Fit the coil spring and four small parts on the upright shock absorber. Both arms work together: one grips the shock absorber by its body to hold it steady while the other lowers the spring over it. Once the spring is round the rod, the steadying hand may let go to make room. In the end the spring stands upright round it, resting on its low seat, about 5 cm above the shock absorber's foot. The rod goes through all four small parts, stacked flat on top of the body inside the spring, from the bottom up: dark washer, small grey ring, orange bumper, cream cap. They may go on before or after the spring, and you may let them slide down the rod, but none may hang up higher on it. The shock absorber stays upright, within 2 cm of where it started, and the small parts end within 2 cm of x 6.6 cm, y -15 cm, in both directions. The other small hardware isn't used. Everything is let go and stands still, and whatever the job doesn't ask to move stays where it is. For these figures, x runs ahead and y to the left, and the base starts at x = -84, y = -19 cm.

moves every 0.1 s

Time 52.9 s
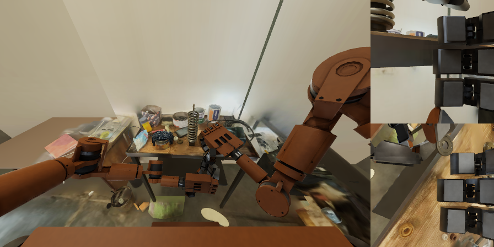C536 R528618343498600499465499406020e586522308 L527654342496518598571431515009e397598310 E500536

R498469508501497500500 L487477480494493506507
R498465509502497500500 L482471488490489510507
R498461510502498500500 L481467491489488511511
R498458510501497499500 L481468491490488511512
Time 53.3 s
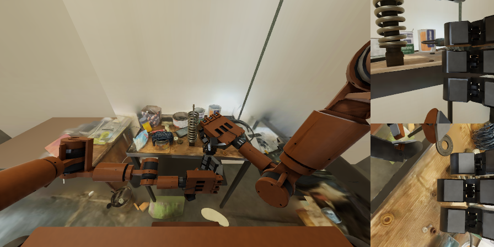C536 R526604346497600500470499404020e576504293 L520641336479528594575443534025e388597309 E500536

R497456510501497500500 L481466492490489511513
R497456511502497501500e543468477 L480466493490489512511e507515492
R496457510501497502500e557473483 L478460499494496514513
R496455510500497502500 L477454506497502515511
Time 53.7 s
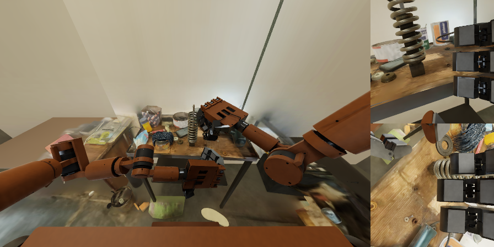C536 R531589347496600501473500404020e593494279 L518630331464534587579461548045e393600305 E500536

R496456509500496501500 L482461513502509512505e491461517
R496456509501496501500e546487480 L487471517505515509500e485481505
R496456510501497501500e552493486 L489481515503516507500
R496456510500497503500 L490482516504516506500
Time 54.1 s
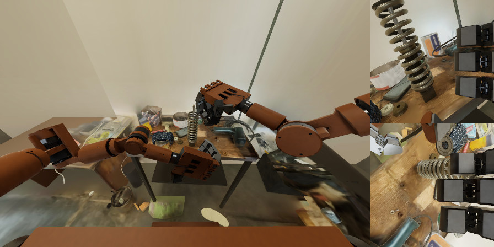C536 R529570352495600501479500402020e611487269 L512615338480521596592472526050e388587310 E500536

R494457511500497502500 L490481517504515505500e496505498
R494459513500497501500e533502494 L490482517504515506500e503511497
R488471522e527511514 L490483516504516506506
R482483530500499502500 L490482516505516506506
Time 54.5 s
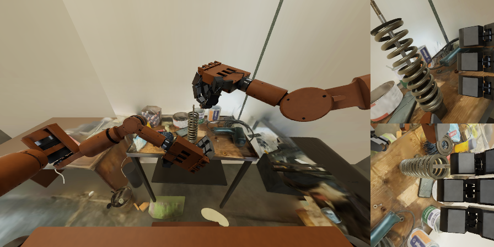C536 R524554360493600503482501402020e620489269 L508607346502512599598479501055e389586311 E500536

R481494530 L491480517505516506500e513496504
R483500526e499515528 L491480517505516506500e519498505
R486503521e503517527 L491482516505517506500
R488505519 L490481517506517507500
